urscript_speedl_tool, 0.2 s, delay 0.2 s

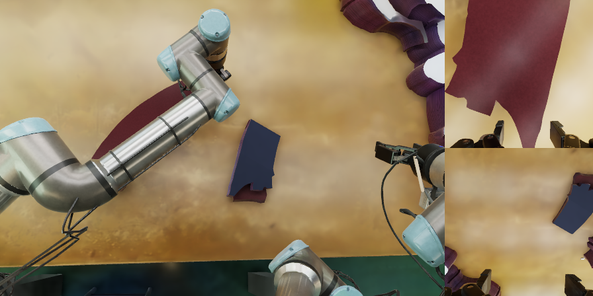R 523 818 229, -1 88 48, -100 -2 0, 87. L 139 1137 536, 10 99 8, -65 0 76, 59. Camera 1236, 15 96 25, 99 -15 0

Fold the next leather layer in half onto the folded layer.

speedl(in_tool([0.000, 0.000, 0.000, 0.00, 0.00, 0.00]), a=5) # right
rq_move(0) # right
speedl(in_tool([0.000, 0.001, -0.002, 0.00, 0.00, 0.00]), a=5) # left
rq_move(82) # left
